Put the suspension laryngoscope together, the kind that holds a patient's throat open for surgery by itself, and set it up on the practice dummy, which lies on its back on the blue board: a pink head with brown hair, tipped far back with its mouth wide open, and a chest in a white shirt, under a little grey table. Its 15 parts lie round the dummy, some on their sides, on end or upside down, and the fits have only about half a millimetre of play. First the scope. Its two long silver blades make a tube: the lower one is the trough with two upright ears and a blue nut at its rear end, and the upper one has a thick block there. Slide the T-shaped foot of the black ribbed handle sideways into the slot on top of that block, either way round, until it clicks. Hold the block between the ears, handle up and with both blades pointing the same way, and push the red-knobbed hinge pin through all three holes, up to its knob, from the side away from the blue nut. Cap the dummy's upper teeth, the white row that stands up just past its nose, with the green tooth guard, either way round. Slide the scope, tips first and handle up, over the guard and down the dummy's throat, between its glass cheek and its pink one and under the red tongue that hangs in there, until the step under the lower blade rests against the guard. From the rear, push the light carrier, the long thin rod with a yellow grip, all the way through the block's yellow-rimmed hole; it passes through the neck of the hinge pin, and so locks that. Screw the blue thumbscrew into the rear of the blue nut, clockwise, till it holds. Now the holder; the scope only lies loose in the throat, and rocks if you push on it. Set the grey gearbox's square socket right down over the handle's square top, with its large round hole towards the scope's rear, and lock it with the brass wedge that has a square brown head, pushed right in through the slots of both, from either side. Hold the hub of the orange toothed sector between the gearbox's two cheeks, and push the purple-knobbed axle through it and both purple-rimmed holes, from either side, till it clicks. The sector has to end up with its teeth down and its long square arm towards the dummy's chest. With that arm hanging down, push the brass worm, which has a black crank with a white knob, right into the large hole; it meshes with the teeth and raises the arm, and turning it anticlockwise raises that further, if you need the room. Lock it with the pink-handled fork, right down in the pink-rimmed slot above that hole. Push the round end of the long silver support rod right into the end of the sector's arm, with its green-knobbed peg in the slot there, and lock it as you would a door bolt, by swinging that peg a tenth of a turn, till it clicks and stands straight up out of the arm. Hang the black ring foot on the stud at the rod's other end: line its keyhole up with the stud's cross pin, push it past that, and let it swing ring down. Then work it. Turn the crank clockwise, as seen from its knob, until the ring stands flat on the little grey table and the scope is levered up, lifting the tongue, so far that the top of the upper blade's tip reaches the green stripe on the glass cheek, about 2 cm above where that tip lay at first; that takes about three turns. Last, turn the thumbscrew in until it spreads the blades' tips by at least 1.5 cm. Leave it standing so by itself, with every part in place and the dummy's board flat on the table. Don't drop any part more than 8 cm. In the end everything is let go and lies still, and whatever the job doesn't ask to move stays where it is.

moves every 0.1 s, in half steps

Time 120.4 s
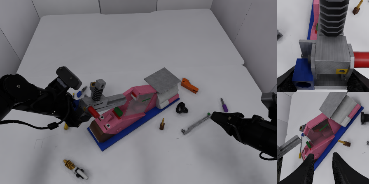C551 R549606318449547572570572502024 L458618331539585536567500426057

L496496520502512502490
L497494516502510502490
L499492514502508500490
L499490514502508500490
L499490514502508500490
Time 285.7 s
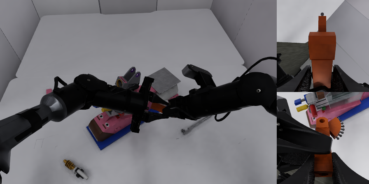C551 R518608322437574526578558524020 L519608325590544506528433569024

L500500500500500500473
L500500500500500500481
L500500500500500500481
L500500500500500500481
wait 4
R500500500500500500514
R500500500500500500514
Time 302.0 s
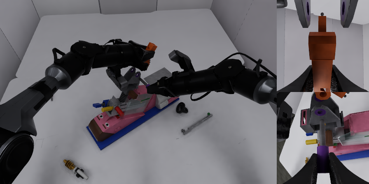C551 R507612346421555528561567542015 L508596371577535553443500582020

R498486500 L490496503
R498486502 L490496503
R498486502 L492496501
R500488500 L494496502
R500492500 L496498500
R500494500
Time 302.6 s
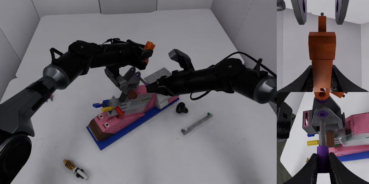C551 R507611346421554528561567542015 L507595371576535554442500581020

R500494500
hold
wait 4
L502506500498500500490
L500510500498500504490
L500514498496500504490
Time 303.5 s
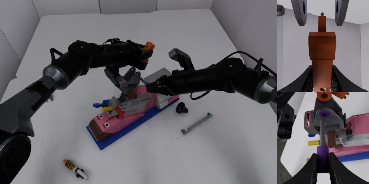C551 R507610345421554528561567543015 L507595371576535554442500581020

L500518498496500506490
L502516498496500506490
L502512498
L502510498
L504508498
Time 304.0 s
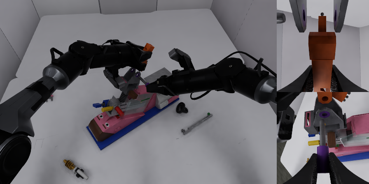C551 R507610345421554528561567543015 L506597371575537554441500581020

L504506498
L504506498
L504506498
L504504498
L504502500
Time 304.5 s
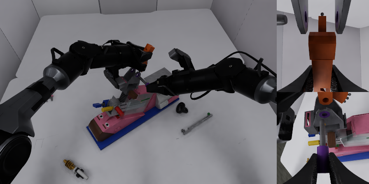C551 R507610345421554528561567543015 L507597371575538554442500581020

hold
hold
hold
hold
hold
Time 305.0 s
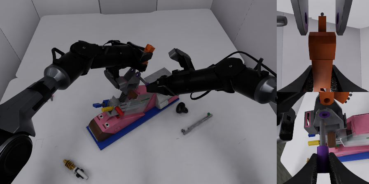C551 R507610345421554528561567543015 L507597371575538554442500581020

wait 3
L496506498
L494510494
L494510496
L494506496
L494498498
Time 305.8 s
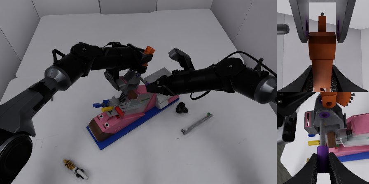C551 R507610345421554528561567543015 L507599370575539553442500582020

L494498500
L494496500
L494496500
L494496500
L496496500
L496498500
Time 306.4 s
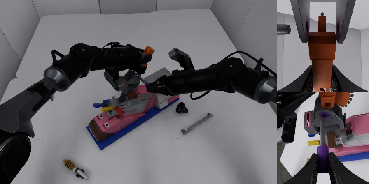C551 R507610345421554528561567543015 L507599370575539553442500582020

hold
hold
hold
hold
L496504498
L492506495
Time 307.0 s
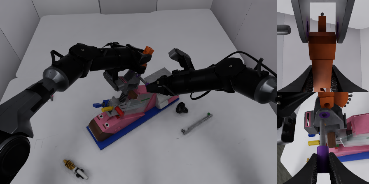C551 R507610345421554528561567543015 L506599370575538554442500581020

L490510493
L491510491
L494506494
L494508496502502500490
L492508493
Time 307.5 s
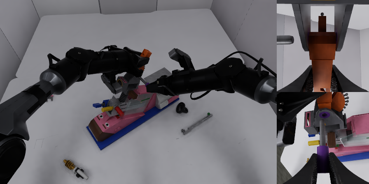C551 R507610345421554528561567543015 L504601369575538554442500581020

L494508494
L498504496
hold
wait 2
R500502504
R497502510
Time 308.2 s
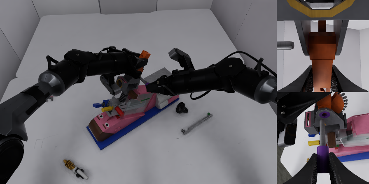C551 R507610346420554528560567543015 L503601368575538554442499581020

R497504514502498500490
R497510516
R499514512
R501514508
R502510504
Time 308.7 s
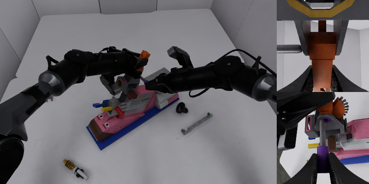C551 R506609347420553529560566545015 L503601368575538554442499581020

R500510504
R500510504
R500510504
R502508502
R502504500
hold
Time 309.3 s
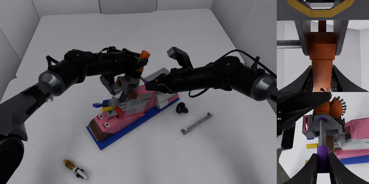C551 R506611348420554528560566544015 L503601368575538554442499581020

hold
hold
R500502500
R500504500
hold
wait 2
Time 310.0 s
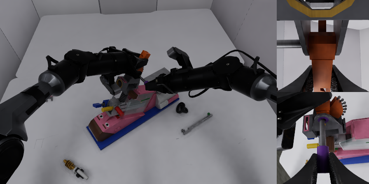C551 R506611348420553528560567544015 L503601368575538554442499581020

hold
R498502504
R495502508
R495502508
R496496506
R498494504
R498494504
R498496504
R498496504
R498496504
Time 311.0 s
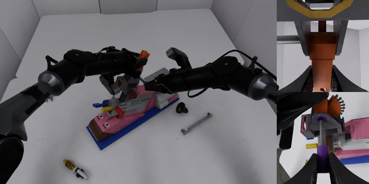C551 R506612348420554527560567544015 L503601369575538554442499581020

R500496504
R500496504
R500496502
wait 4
R502496500
R502496498498498500490
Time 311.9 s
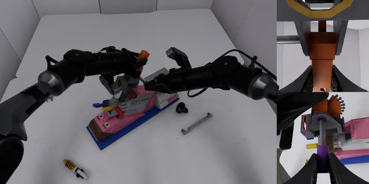C551 R506611348420554527560567544015 L503601369575538554442499581020

R502496498
R500494498
hold
hold
R502498498
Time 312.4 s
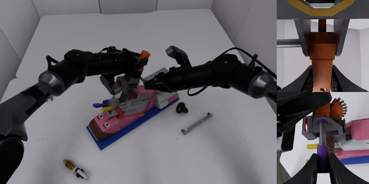C551 R505611349420554527560567544015 L503601368575538554442499581020

hold
R502498498
R500496498
hold
hold
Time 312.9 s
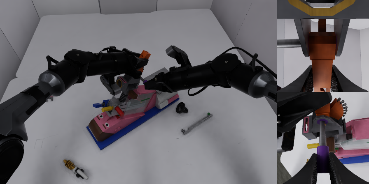C551 R506610348420554526560567544015 L504601368575538554442499582020

R500502502
R498506504
R498504504
R498504502
R498504502
R498504502
R498504502
R498504502
R498504500
